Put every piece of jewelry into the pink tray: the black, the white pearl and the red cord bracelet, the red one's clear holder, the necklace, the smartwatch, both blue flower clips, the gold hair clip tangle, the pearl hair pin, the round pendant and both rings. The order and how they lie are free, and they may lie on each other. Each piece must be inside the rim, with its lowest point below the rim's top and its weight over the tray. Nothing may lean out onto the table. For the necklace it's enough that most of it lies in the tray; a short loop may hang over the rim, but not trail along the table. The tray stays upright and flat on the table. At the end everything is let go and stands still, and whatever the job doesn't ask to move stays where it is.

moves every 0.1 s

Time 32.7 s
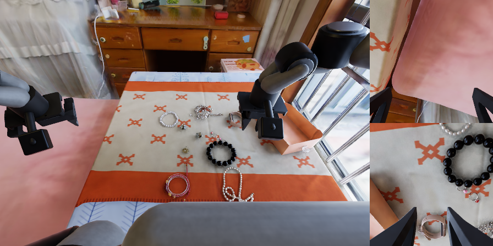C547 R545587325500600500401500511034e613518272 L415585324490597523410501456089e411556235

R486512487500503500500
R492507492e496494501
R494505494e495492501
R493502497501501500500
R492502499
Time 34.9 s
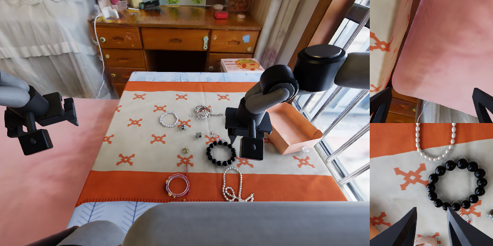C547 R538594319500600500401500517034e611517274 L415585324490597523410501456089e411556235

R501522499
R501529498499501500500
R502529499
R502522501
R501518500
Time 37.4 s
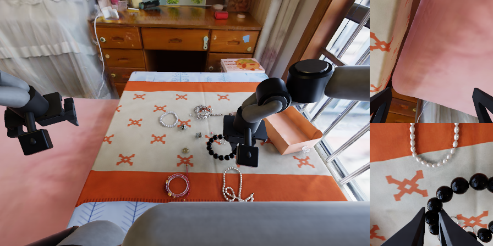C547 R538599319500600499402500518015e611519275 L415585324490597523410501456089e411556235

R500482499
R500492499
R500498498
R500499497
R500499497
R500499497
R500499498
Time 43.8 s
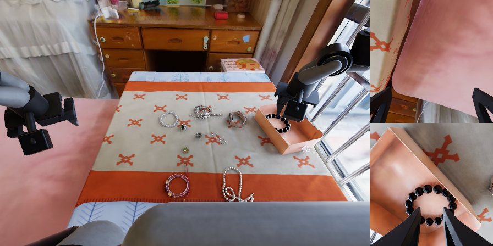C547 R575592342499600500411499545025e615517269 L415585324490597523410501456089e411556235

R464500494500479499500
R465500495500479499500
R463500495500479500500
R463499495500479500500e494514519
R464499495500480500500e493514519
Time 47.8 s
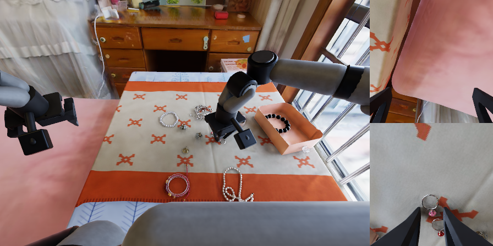C547 R530609334501600500410501456025e598536295 L415585324490597523410501456089e411556235

R499500502
R500500502500501500495
R500500502500501500495
R500500501500500500490
R499500500500500500490
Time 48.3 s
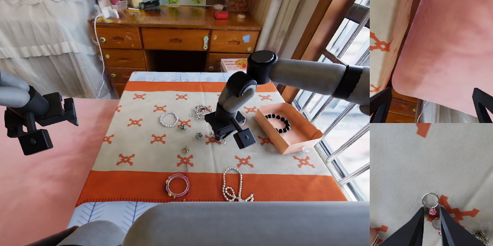C547 R530609335501600500410501457015e597536295 L415585324490597523410501456089e411556235

R500500500500500500491
R500499500500500500494
R500499500500500500495
R501499500500500500495
R500499500500500500495
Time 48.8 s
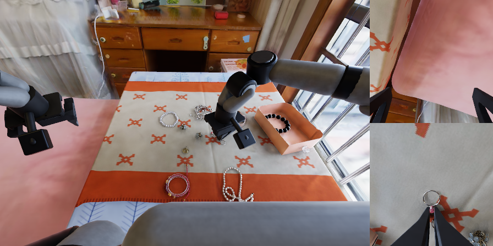C547 R530609335501600500410501457005e597536295 L415585324490597523410501456089e411556235

hold
R500495500500500500505
R500491500
R501482500
R501474500
R502470500
R504470500
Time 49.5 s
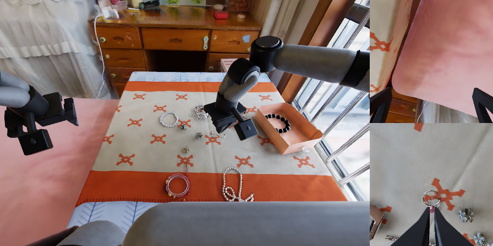C547 R528599335499600500409499458005e597531295 L415585324490597523410501456089e411556235

R504482499
R504495498
R504502497
R504503497
R504502497
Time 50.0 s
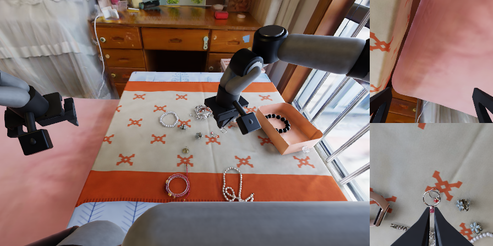C547 R528595336499600501410500457005e597527295 L415585324490597523410501456089e411556235

R504502497
R502501498
hold
hold
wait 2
R512495503
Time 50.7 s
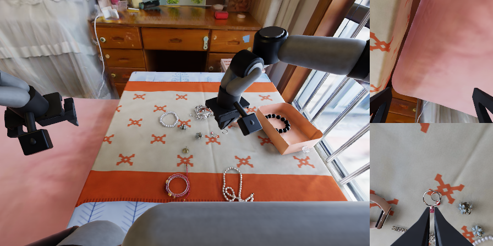C547 R530595335500600500410500456005e598527294 L415585324490597523410501456089e411556235

R524491506
R533488511
R534486514
R533488512
R533489512
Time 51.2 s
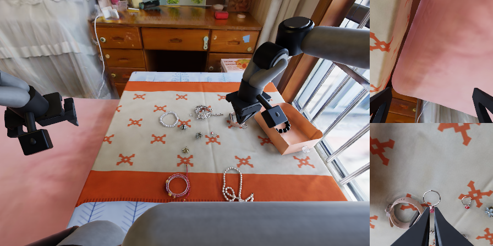C547 R545592338501600499410501456005e602525290 L415585324490597523410501456089e411556235

R534492513
R535494513
R535498512
R535499511
R535499511
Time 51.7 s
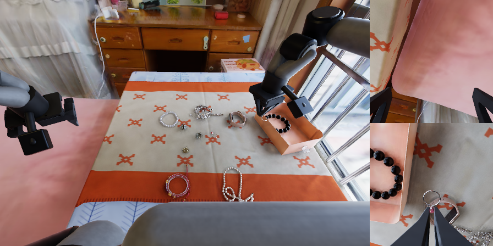C547 R561589344501600500410501456005e605525287 L415585324490597523410501456089e411556235

R535499511
R535500511
R535498511
R534496512
R533498511
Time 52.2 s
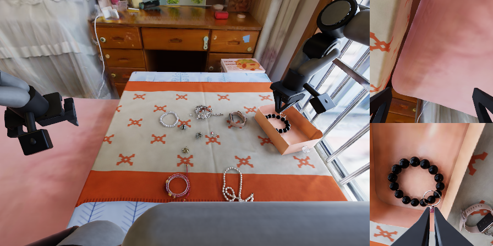C547 R578591349501600500410501456005e607524285 L415585324490597523410501456089e411556235

R523511507
R512521503
R503518500e501505500
R501516499e498496500
R501510504
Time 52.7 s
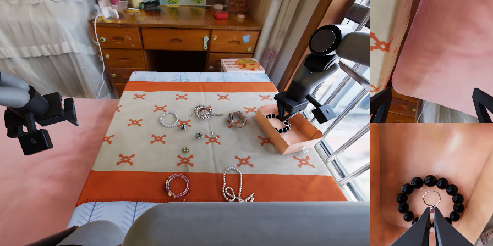C547 R583600349501600498410500456005e608527285 L415585324490597523410501456089e411556235

R500507507
R500510503
R500509502e496493501
R500508501e494490502
R498503503
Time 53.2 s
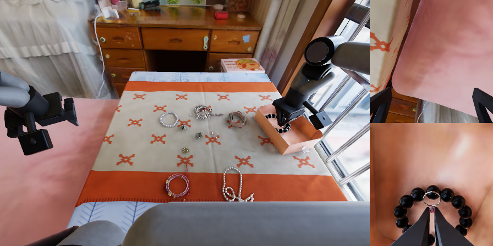C547 R584605349501600498410500457005e607526285 L415585324490597523410501456089e411556235

R498499508
R498503504
R499504503
R498504503e495494502
R499504502e494492502
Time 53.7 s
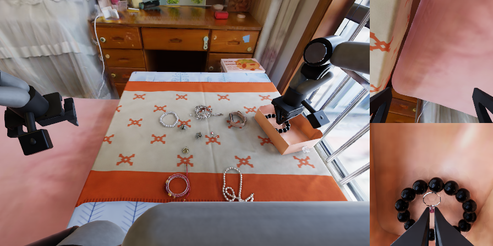C547 R584606351501600501410501457005e606525285 L415585324490597523410501456089e411556235

R499501502500500500514
R498501501500500501511
R498500501500500501507
R498499502
R498499502
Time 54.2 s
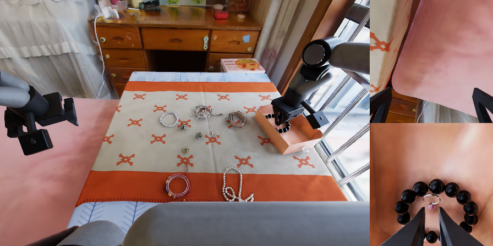C547 R584607350501600500410501457015e605524286 L415585324490597523410501456089e411556235

R498499502
R499499502
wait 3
R500489500
R500480500
R500470499
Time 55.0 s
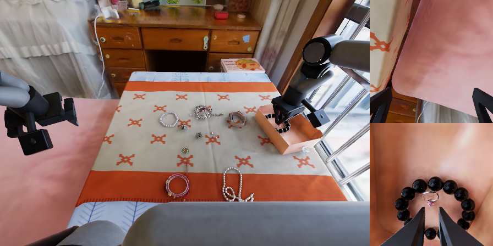C547 R583604350501600499410501457015e605523286 L415585324490597523410501456089e411556235

R498462501
R490464500
R482470497
R474483496501501499500e485474500
R468493495e481476503
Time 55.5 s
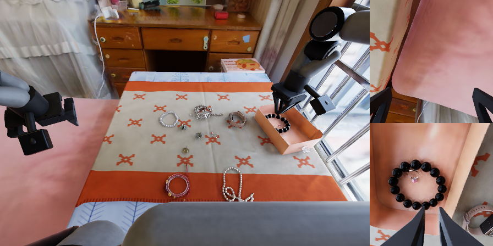C547 R575592348500600499409499458015e602514285 L415585324490597523410501456089e411556235

R464495498
R464495499502500499500
R466498497501501499505
R467499496500501499505
R466499496501501499506
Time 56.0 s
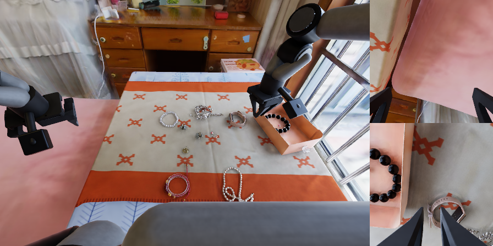C547 R558593346499600499408499460019e593508288 L415585324490597523410501456089e411556235

R466499496
R465499495
R464499495500500499500
R464500494
R465501494500501499500
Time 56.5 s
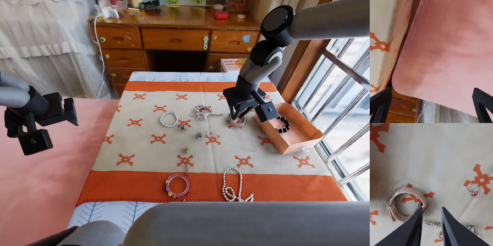C547 R540593344499600499408499462021e586505291 L415585324490597523410501456089e411556235

R480500496
R483500496e495501504
R482500497e495502504
R478499496
R484500495
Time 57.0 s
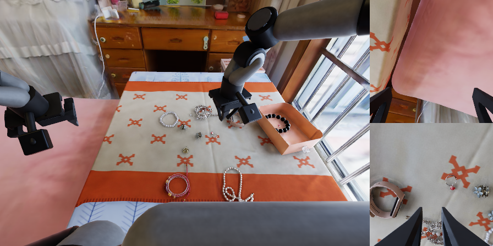C547 R531594343500600500407500463021e582505293 L415585324490597523410501456089e411556235

R488500496
R490499497
R489499497
R492500497500501500500
R494500497
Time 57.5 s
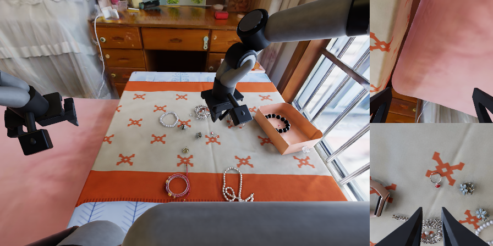C547 R526594342499600500407499463021e579505294 L415585324490597523410501456089e411556235

R496500497
R495500497
R495500497
R495500497
R497499497
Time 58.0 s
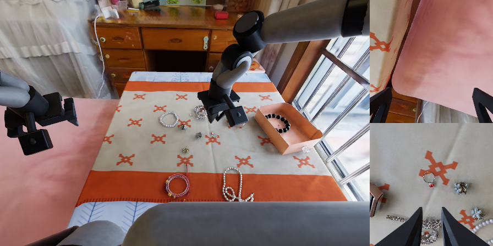C547 R523594341498600500407499464021e578505295 L415585324490597523410501456089e411556235

R499499498
R501499498
R501499498
R501499498
R502499498
hold
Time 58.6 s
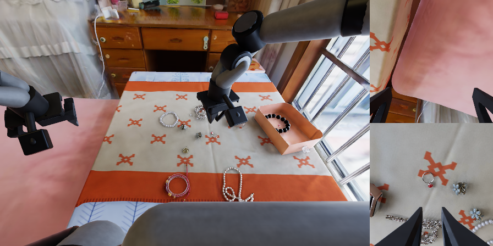C547 R523594341499600500407499463021e578505295 L415585324490597523410501456089e411556235

hold
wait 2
R501511500
R502523500500499499500
R502530499
R500531496499498501500
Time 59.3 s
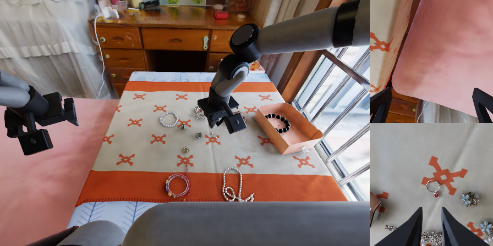C547 R525602341502600501407502463021e578509297 L415585324490597523410501456089e411556235

R497523498
R497518499
R497511499
R498506500
R498502501
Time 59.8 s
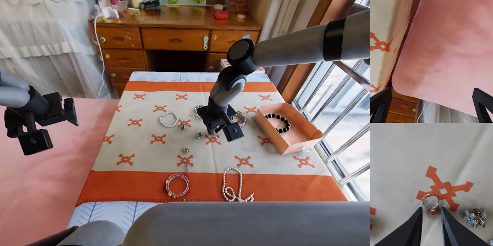C547 R524608341501600501408501462021e579513298 L415585324490597523410501456089e411556235

R498501501
R498501501500500500495
R498501501500500500495
R499501501500500501490e502505502
R500500501500500501492e504504501
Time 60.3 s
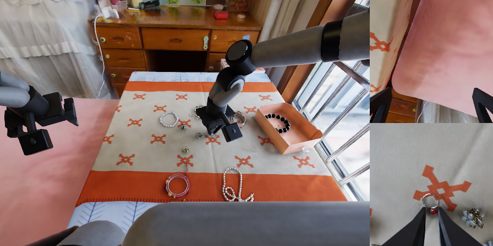C547 R523609341500600500408500461011e579513299 L415585324490597523410501456089e411556235

R500500500499500500493
R501498501500500500495
R501498501500500500495
R500498501500500500495
R500498501
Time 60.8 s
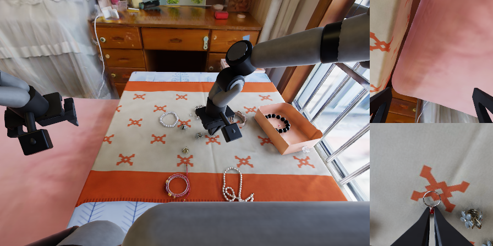C547 R523609341500600500408500461005e579514299 L415585324490597523410501456089e411556235

hold
R501496500500500500505
R501492500
R500482501
R499473500
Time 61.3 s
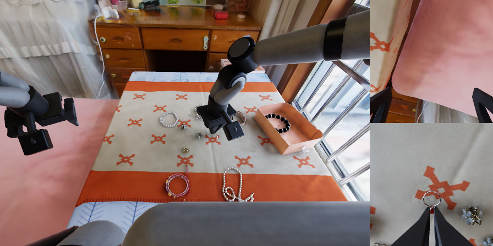C547 R524605340500600499408500461005e579512298 L415585324490597523410501456089e411556235

R498467501
R499468501
R499481500
R499492500
hold
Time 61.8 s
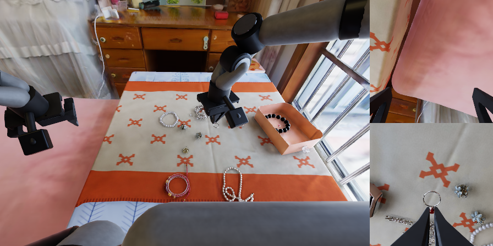C547 R524595341500600501408500461005e579506295 L415585324490597523410501456089e411556235

hold
hold
R512497497500501500500
R525494496500503500500
R534492497500504500500
R536491498500504500500
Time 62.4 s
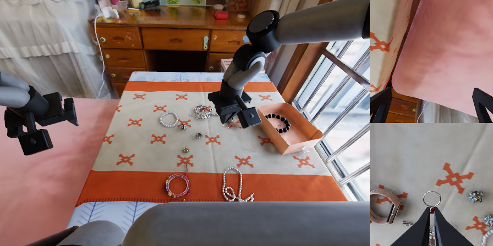C547 R533594340500600500406500465005e585505291 L415585324490597523410501456089e411556235

R533490497500503500500
R534491496500503500500
R534493496500503500500e521499484
R535495496500503500500e521501484
R534496498500504501500
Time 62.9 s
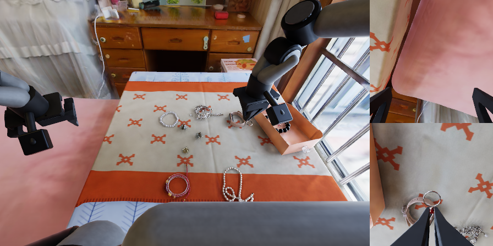C547 R549590339501600501405501470005e594503283 L415585324490597523410501456089e411556235

R535499496500504500500
R533498496500504501500
R532498496500503501500
R533499497500503501500
R533500496500503501500
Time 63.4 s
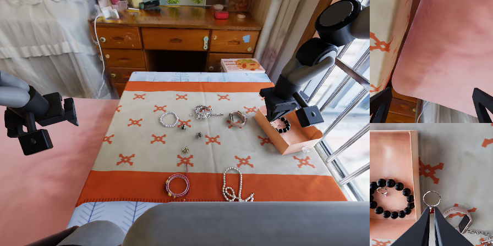C547 R567589337501600501403501476005e601503276 L415585324490597523410501456089e411556235

R533500496500503501500
R533500496499504501500
R530503496499503501500e514508489
R529506497500503501500e514510491
R521518496
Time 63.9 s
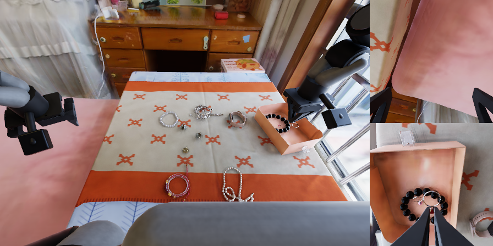C547 R582591337501600501402501481005e607506271 L415585324490597523410501456089e411556235

R511526495
R502519498
R497514500
R497514502
R497514502
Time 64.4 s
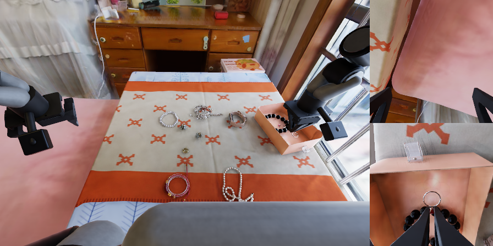C547 R585600336501600500402501481005e609510272 L415585324490597523410501456089e411556235

R497514499
R497509500
R497507500
R497507500
R496507500
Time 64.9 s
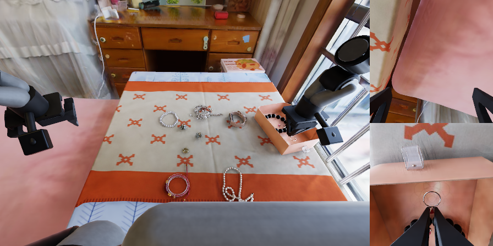C547 R585604335501600501402501482005e609512273 L415585324490597523410501456089e411556235

R496507501
R496507501
R496507500
R496504501
R497502501500499500514
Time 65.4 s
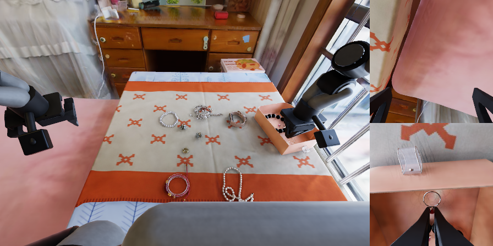C547 R585606335501600500402501482007e609513273 L415585324490597523410501456089e411556235

R496501501500499500511
R497501500500499501507
R497501500
R498501500
hold
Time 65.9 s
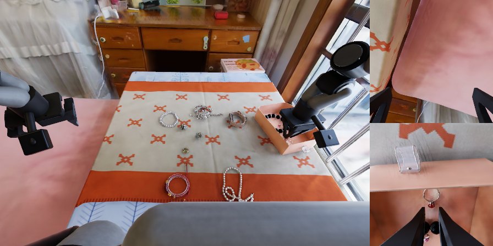C547 R585606336501600501402501481015e609513274 L415585324490597523410501456089e411556235

hold
hold
hold
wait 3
R500489500
R500480500
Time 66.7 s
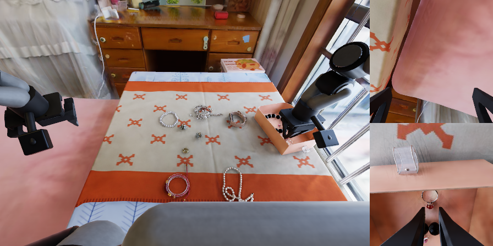C547 R584606335500600500402500481015e609513273 L415585324490597523410501456089e411556235

R500469500
R500461502
R493465501
R484470500501502498500
R474483497501502499500
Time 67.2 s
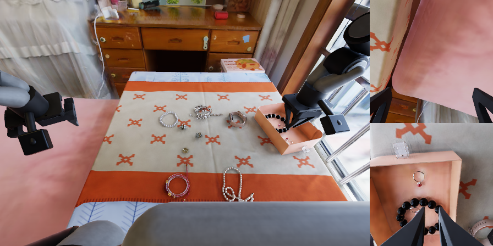C547 R579592334499600500402499482015e607506271 L415585324490597523410501456089e411556235

R467492496501502499500
R464497496
R464498495500501499500
R464497497501501499508
R465498496500501499508e496500507
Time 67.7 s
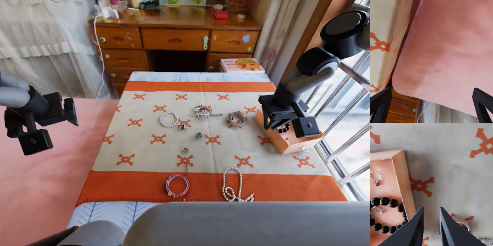C547 R561592331500600500401500485019e603503273 L415585324490597523410501456089e411556235

R465499495500501500510e497502508
R464499496500502500506
R465500494500502500509
R464501493500501499506
R464499494500501499505
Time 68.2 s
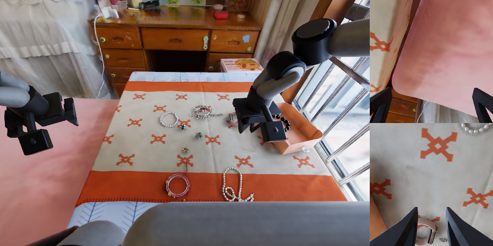C547 R544593329499600500401499489031e599504278 L415585324490597523410501456089e411556235

R465499494
R465499493500501499500
R465500494e492506514
R464500493500501499500e491508516
R463499494499502500500
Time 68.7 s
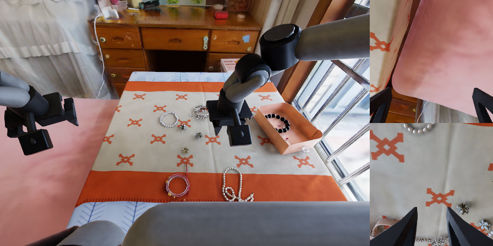C547 R526593327500600501400500492032e594506285 L415585324490597523410501456089e411556235

R464500492499502500500
R463499494
R477498496
R480498496500500500500
R480498497
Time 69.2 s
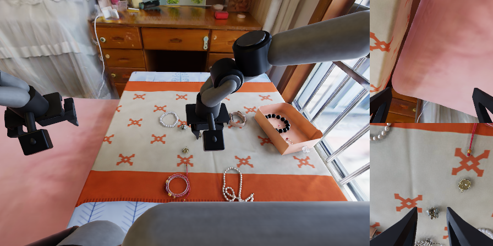C547 R513594324500600501400500494032e588507291 L415585324490597523410501456089e411556235

R477498496499501500500
R485498497
R490498499
R491498501500502499500
R489497500e496506506
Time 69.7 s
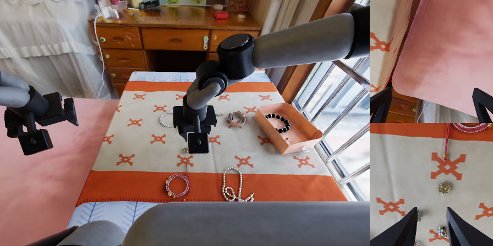C547 R506594323499600500400499495032e584509294 L415585324490597523410501456089e411556235

R491497499e497506506
R494498500
R494499498
R494498499
R495498500
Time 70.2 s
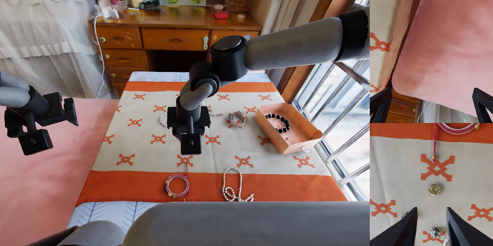C547 R503595322499600500400499495032e582510296 L415585324490597523410501456089e411556235

R495497501501501499500
R496497501
R498497501
R500497501
R501496501
